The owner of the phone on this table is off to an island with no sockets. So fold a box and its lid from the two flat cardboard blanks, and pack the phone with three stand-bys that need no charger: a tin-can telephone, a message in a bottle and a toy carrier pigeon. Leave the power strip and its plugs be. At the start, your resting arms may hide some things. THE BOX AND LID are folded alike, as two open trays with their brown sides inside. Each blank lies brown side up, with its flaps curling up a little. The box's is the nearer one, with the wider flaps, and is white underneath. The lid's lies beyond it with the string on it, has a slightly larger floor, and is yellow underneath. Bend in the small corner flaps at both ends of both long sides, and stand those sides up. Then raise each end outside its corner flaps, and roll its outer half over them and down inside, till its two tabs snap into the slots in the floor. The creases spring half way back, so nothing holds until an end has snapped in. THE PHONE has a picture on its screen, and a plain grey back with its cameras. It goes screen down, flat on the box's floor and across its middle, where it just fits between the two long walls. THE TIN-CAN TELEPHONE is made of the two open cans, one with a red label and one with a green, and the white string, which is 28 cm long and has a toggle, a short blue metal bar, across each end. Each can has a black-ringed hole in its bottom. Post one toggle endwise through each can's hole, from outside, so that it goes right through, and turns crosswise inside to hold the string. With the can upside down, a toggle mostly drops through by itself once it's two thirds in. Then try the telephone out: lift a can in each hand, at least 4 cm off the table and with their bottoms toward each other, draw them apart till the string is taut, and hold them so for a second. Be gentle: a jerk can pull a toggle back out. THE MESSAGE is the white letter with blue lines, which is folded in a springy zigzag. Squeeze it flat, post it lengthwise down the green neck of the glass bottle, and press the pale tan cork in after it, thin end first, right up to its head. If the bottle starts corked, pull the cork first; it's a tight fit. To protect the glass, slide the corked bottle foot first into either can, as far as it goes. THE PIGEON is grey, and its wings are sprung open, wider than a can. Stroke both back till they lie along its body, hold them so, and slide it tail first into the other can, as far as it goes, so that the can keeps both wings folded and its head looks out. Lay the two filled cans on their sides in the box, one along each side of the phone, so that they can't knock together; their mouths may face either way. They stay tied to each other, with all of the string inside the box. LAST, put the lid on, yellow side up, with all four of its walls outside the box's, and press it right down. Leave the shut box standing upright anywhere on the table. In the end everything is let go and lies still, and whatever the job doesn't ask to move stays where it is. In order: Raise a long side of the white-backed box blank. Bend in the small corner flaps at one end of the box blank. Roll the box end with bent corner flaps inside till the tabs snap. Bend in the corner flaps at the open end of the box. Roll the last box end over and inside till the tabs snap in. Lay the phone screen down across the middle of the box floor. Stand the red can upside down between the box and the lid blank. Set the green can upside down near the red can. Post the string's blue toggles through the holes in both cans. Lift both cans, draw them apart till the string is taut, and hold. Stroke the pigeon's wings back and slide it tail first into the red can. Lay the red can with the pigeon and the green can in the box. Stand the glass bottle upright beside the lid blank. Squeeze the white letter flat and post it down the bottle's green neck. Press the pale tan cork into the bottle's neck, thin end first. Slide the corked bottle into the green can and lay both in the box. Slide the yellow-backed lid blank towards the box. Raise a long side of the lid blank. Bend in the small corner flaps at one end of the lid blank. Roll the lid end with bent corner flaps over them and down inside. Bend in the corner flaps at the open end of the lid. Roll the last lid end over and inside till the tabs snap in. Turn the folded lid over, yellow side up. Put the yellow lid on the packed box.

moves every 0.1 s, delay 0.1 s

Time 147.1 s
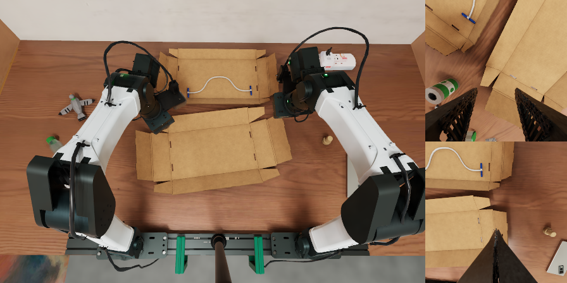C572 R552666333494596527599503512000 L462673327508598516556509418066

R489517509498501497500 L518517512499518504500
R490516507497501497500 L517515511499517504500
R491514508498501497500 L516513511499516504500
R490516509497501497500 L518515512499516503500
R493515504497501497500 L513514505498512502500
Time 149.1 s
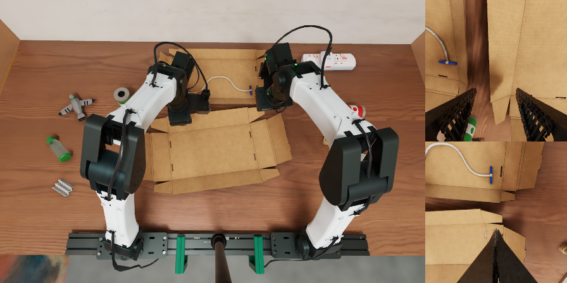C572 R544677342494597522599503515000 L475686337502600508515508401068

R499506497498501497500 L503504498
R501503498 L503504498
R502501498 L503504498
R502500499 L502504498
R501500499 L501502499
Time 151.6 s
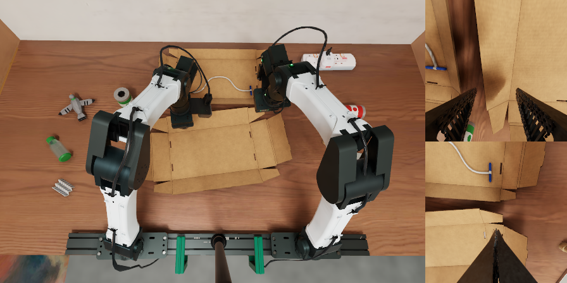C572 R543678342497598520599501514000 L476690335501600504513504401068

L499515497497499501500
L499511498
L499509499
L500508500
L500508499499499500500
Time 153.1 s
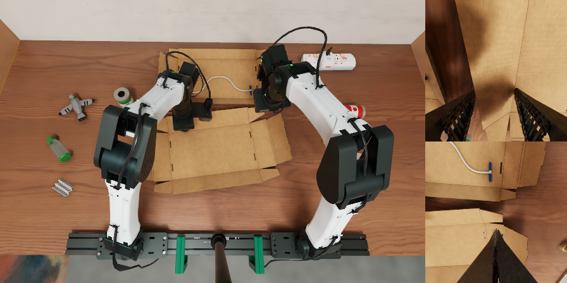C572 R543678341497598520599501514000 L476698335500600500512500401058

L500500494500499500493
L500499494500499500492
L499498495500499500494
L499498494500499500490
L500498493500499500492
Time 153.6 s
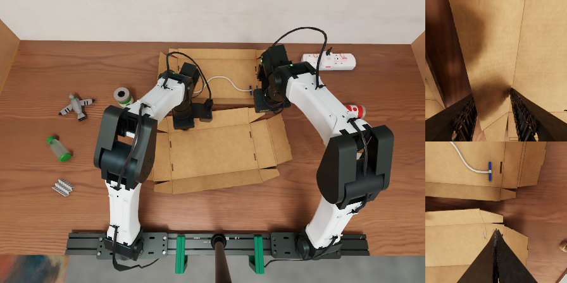C572 R543678341497598520599500514000 L476698334500600500512500401047

L499499491500499500487
L500499490500499500490
L500500489499499500484
L499502488498499500488
L499503486498499501480
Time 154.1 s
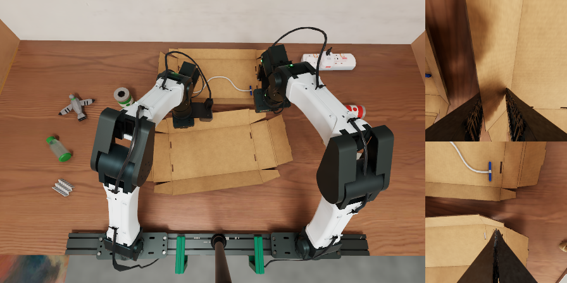C572 R543678341497598520599500514000 L477695333500600501513501401029

L499505485498500501484
L499508486498500501488
L498512487498499501482
L498512486498499501484
L500500500500500500504
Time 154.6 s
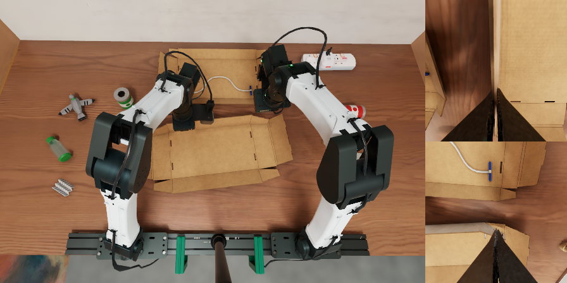C572 R543678341497598520599500514000 L478692329501600499512499401004

L500500500500500500506
hold
L500499503
L500499503
L500502502501500500494
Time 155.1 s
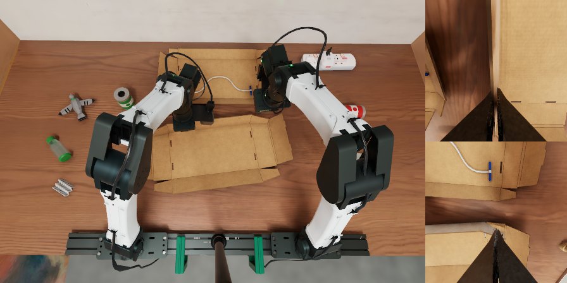C572 R543678341497598520599500514000 L478692329501600500512500401006

L499505501501499500494
L498507499
L498510497
L497512496
L497512496
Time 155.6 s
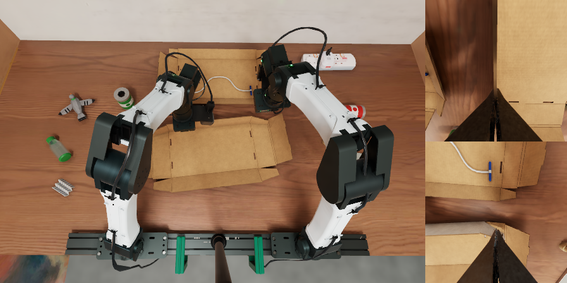C572 R543678341497598520599500514000 L478692329501600500512500401003

L497512496
L497512496
L497512496
L497512496
L497512496
L497512496
L497512496
L497512496
L497512496
L497512496
L497512496
L499505499
L501497503
L501497503
L501498504
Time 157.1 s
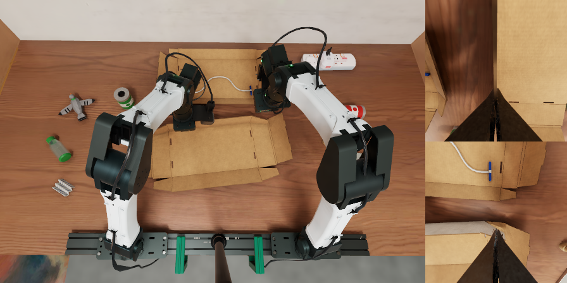C572 R543678341497598520599500514000 L478692330501600501512500401003

L500498502
L500498502
L500498502
L500498502
L500498502
L500498501
L500498501
L500498501
L500498501
L500498501
L499498501
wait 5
R503514504
R507528507500502500500
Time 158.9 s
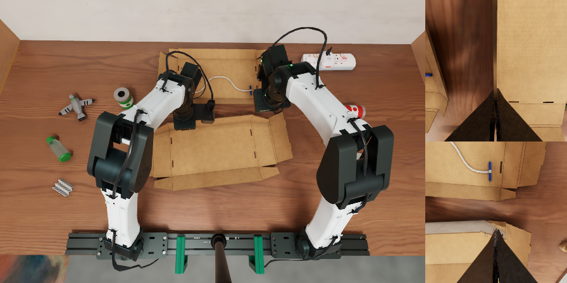C572 R543679341497598520599501514000 L478692330501600501512500401003

R507537502
R506544494497501500500
R504533480496501499500
R502519473497501500500
R497507472
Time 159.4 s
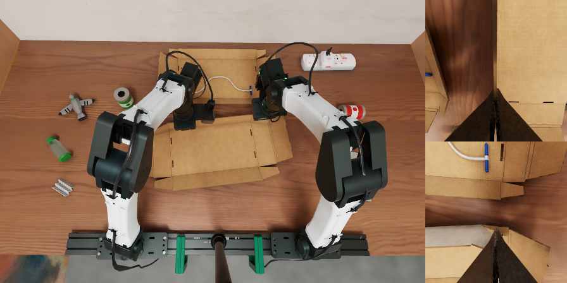C572 R545692336497598518599500513000 L478692330501600500512500401003

R488494477
R481490483504501501500
R480492484503501501500
R478495488502502501500
R475495494502502501500
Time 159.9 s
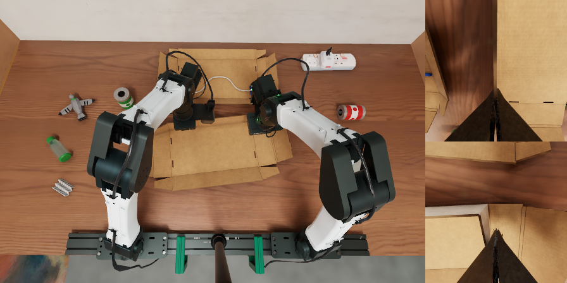C572 R539692327498598517599500514000 L478692330501600500512500401003

R482495499503502501500
R490495502503502502500
R502482503502502502500
R509468501502501501500
R516459495503501504500
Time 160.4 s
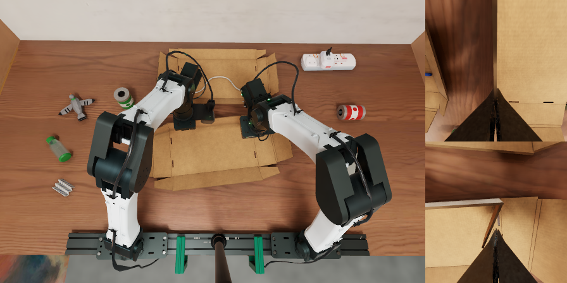C572 R536690322499599514599499513000 L478692330501600500512500401003

R520455495505500508500
R523469486503499513500
R523488472498498515500
R520501463495496517500
R511501473496495514500
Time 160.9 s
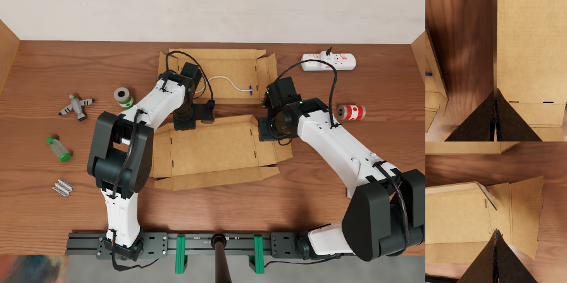C572 R547680314489598516599510509000 L478692330501600500512500401003

R509498475498495516500
R511497473498495517500
R516498467497496519500
R509497476499495516500
R507497476500494516500
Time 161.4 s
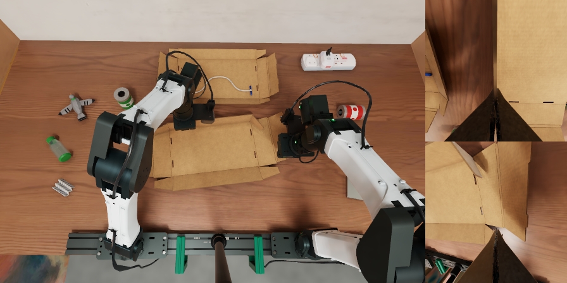C572 R555681302473596511596526507000 L478692330501600500512500401003

R509498472500494517500
R515498467499495519500
R508497478501494516500
R501510489504494514500
R497523494505494512500
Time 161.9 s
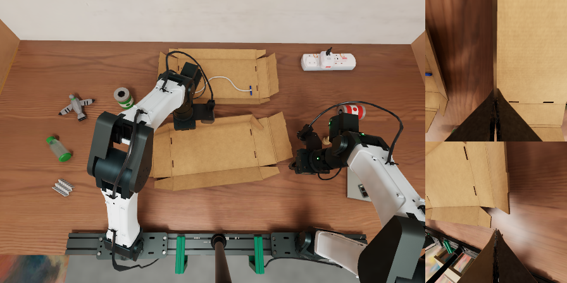C572 R561682291458591506591542507000 L478692330501600500512500401003

R496535495502496511500
R494539498501497510500
R482524500501498508500
R471507499501498507500
R467490504502500500500
